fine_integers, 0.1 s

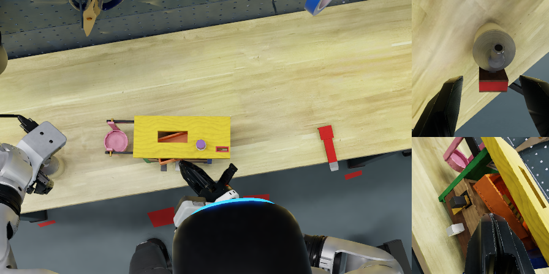R 215 56 83, 77 58 -26, 58 -46 68, 0. L 228 315 58, 0 0 -100, -73 -68 -1, 55. Camera 103 32 1029, 17 -2 -99, -11 -99 0
21500,5605,8262,18463,15920,18570,0,22848,31492,5829,-28783,12480,-49,5476

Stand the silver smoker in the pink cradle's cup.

22192,6161,8489,18587,15273,18397,0,22831,31496,5830,-28794,12485,-56,5510
